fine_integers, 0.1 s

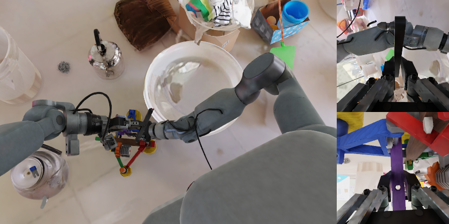R 412 120 159, 45 74 -49, -86 51 -3, 20. L 334 52 432, -24 -82 -53, 25 47 -85, 10. Camera 110 68 1198, 28 -14 -95, -44 -90 0
41158,12016,15937,-10799,18474,5952,1992,33406,5244,43175,-5167,-26165,14800,980

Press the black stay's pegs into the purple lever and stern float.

41132,11991,16141,-10838,18511,5923,0,33419,5264,43163,-5160,-26168,14798,0
